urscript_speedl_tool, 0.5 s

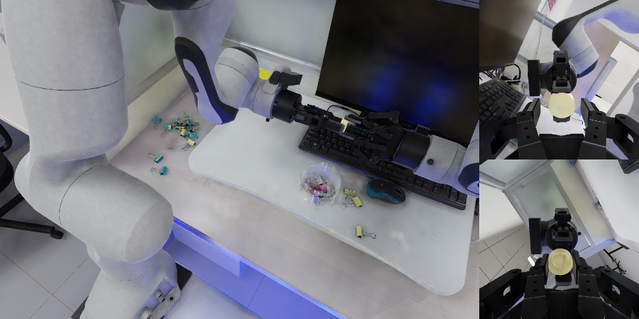R 249 486 504, -86 0 51, -26 87 -43, 29. L 227 490 516, 86 0 -52, -45 -50 -74, 50. Camera 735, 0 76 64, 100 0 0

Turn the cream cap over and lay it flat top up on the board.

speedl(in_tool([0.000, 0.000, 0.000, 0.00, 0.00, 0.00]), a=5) # right
rq_move(255) # right
speedl(in_tool([0.000, 0.000, 0.001, 0.00, 0.00, -0.01]), a=5) # left
rq_move(224) # left
